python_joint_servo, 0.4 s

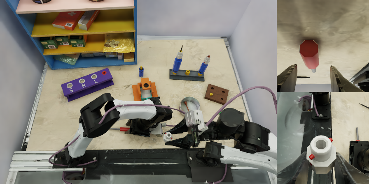R joints 70 26 46 -30 -21 -5, 17 -79 303, -3 99 -16, 100 3 0, 28. L joints -69 120 83 -71 -9 23, 139 65 32, 1 35 -94, -100 5 1, 37. Camera -165 22 949, 49 0 -87, -1 -100 0
right.servo_j([1.227, 0.452, 0.796, -0.517, -0.361, -0.081])
right.gripper.move(0.028)
left.servo_j([-1.204, 2.096, 1.442, -1.243, -0.157, 0.408])
left.gripper.move(0.037)

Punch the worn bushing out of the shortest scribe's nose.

right.gripper.move(0.000)
left.servo_j([-1.189, 2.108, 1.382, -1.160, -0.160, 0.433])
left.gripper.move(0.038)
